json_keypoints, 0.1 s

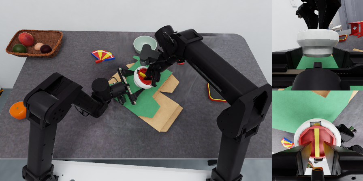R 389 -45 176, 10 46 -88, -98 22 0, 26. L 394 -28 140, 44 -90 6, -84 -43 -33, 72. Camera -18 5 717, 53 -1 -85, 2 -100 3
{"right": {"points": [377.2, -100.3, 281.8, 411.4, -50.2, 175.7, 366.7, -40.2, 175.9]}, "left": {"points": [342.2, 79.7, 133.2, 355.8, -47.8, 125.3, 433.1, -8.3, 155.6]}}

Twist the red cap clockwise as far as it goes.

{"right": {"points": [377.5, -102.8, 280.6, 407.4, -50.0, 175.3, 370.4, -42.0, 175.6]}, "left": {"points": [342.0, 79.5, 132.6, 373.5, -39.0, 131.0, 416.1, -17.0, 147.6]}}
